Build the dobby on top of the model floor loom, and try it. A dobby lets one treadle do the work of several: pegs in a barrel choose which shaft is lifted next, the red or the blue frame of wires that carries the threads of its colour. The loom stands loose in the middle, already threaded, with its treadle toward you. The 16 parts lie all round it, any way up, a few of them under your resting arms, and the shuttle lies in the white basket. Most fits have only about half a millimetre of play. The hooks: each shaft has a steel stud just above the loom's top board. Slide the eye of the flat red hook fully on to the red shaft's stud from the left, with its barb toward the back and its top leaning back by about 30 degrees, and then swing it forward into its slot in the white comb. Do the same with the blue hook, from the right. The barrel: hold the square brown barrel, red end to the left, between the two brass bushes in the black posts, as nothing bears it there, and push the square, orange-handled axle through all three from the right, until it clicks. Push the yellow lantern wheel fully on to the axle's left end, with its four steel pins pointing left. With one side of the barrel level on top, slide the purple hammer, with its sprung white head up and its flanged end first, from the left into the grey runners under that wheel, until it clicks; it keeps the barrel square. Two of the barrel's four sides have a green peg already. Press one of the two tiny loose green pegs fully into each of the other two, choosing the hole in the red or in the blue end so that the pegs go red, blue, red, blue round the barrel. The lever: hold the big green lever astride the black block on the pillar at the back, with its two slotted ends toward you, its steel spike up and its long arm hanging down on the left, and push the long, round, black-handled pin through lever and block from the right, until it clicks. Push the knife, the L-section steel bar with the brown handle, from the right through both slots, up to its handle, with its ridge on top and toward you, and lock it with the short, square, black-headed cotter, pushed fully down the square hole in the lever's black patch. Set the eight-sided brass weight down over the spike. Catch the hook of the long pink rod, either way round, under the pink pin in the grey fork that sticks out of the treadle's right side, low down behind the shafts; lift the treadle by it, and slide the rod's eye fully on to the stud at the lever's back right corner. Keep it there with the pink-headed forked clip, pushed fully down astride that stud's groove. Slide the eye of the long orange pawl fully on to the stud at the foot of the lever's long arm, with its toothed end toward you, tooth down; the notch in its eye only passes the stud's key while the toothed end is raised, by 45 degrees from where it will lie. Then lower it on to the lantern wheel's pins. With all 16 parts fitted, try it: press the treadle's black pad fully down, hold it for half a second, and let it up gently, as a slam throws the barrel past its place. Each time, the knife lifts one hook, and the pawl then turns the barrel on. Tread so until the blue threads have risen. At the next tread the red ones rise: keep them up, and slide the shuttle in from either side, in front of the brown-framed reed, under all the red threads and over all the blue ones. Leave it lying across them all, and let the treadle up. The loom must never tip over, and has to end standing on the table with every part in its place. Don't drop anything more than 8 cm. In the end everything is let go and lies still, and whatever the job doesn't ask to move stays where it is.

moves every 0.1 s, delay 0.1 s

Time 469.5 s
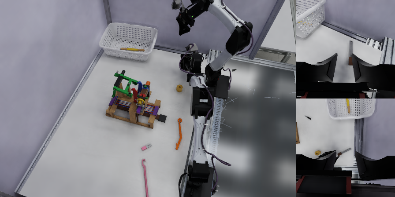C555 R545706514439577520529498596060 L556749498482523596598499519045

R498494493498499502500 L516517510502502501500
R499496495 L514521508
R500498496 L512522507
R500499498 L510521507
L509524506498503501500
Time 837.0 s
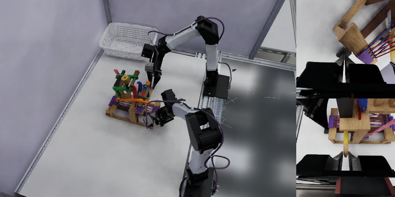C555 R503747439476549416404503529015 L516765401458589518455462581000

R493498496501501503490 L501503498
R493498495501501503490 L502502498
R493498496502501503490 L502502498
R492498495502501503490 L502502498
R492498495502501503490 L502502498
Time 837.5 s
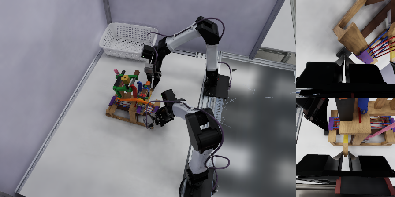C555 R502747436476548416404503529015 L516765401458589518455462581000

R492498495502501503490 L501502497
R491498495502501503490 L501502497
R491498495502501503490 L501503497
R491498495502501503490 L502503498
R491498495502501503490 L502502498
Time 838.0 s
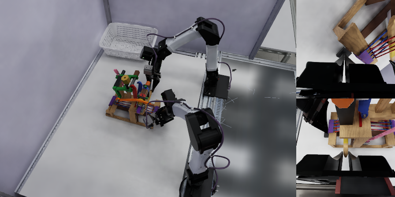C555 R502747434476549416404503529015 L516765401458589518455462581000

R491498494502501503490 L502502498
R491498495502501503490 L501502498
R490498494502501503490 L501502498
R490498494501501503490 L502502498
R490498494501501504490 L502502498
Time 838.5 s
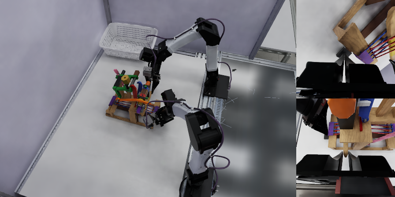C555 R501747431476549416404503529015 L516765401458589518455462581000

R490498495501501504490 L502502498
R490499495501501504490 L501503497
R490498496501501504490 L501503497
R490498495501501504490 L501502498
R491499497501501503490 L502502498
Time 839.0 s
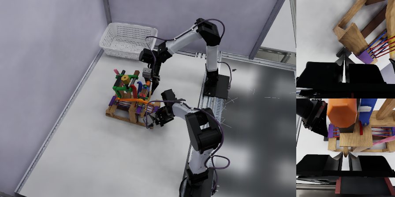C555 R500747429476549416404503529015 L516765401458589518455462581000

R491499498501501503490 L502502498
R491499500501501503490 L502502498
R491499500501501504490 L501502498
R491499500502500504490 L501502497
R491499501502500504490 L501503497
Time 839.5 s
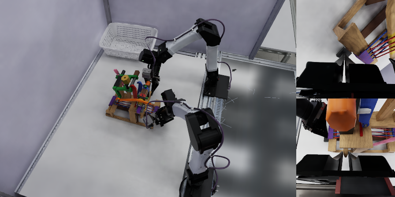C555 R500747428476549416405503530015 L516765401458589518455462581000

R492499501502500504490 L502502498
R493499501501500503490 L502502498
R493499502501500503490 L502503498
R495499502 L501502498
R495500502 L501502497
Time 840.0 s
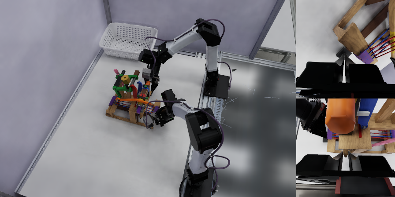C555 R499747427475549416404501530015 L516765401458589518455462581000

R496500502 L501502498
R497500501 L502503498
R498500501 L502502498
L502503498
L502502498
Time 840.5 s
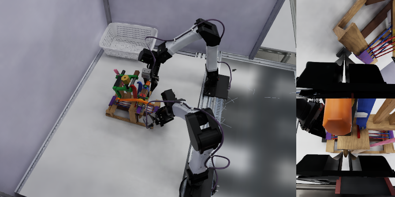C555 R498746428474549417404500530015 L516765401458589518455462581000

L501502497
L501502497
L501502497
R500502501 L502502498
R500502501 L502502498
R500503501 L502502498
R501503501 L502503498
R501503500 L501502498
R502503500 L501503497
R502503501 L501502498
R502503501 L502503498
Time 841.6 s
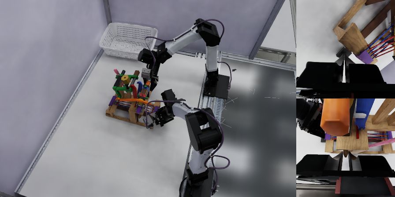C555 R497746428474549417404499529015 L516765401458589518455462581000

R502503501 L502502498
R503503500 L502502498
R503503500 L501502498
R503502500 L501502498
R503502500 L501502498
R503502500 L502502498
R502502500 L502502498
R502502500 L502503498
R502502500 L501502498
R502502500 L501502498
R502501500 L501502498
L502502498
R500500500500500500514 L502503498
R500500500500500500510 L502502498
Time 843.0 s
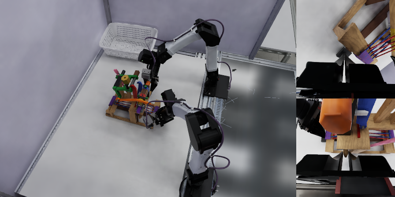C555 R498747428474549417404500529015 L516765401458589518455462581000

R500500500500500500509 L501502498
L501502498
L501503497
L502502498
L502502498
L502503498
R501496506 L501502498
R503493512 L501502498
R505490516 L502502498
R506486518 L502502498
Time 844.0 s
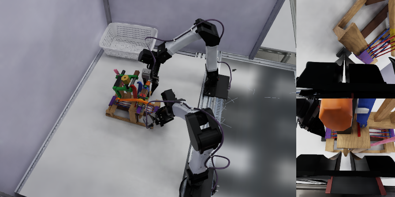C555 R499748429474550417405500530025 L516765401458589518455462581000

R505484511 L502502498
R504482508499498502500 L501503497
R503481507498498503500 L501502498
R502481508498498504500 L501503497
R500480506498498505500 L502502498
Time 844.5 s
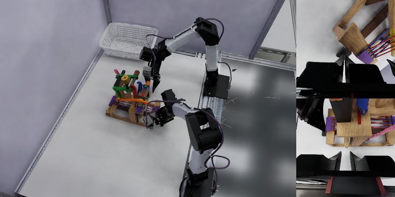C555 R501749435475552418405503531025 L516765401458589518455462581000

R500479504498498505500 L502502498
R500479503498498505500 L502503498
R500479505497498505500 L502502498
R500479507497498504500 L501502498
R499480504497498504500 L501502497
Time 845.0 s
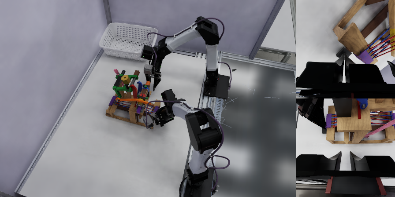C555 R502749438475552418405503531025 L516765401458589518455462581000

R498481500497498504500 L501502497
R499482497497498504500 L502503498
R499483497497498503500 L502503498
R499483497498498503500 L502502498
R498483497498498503500 L501503497
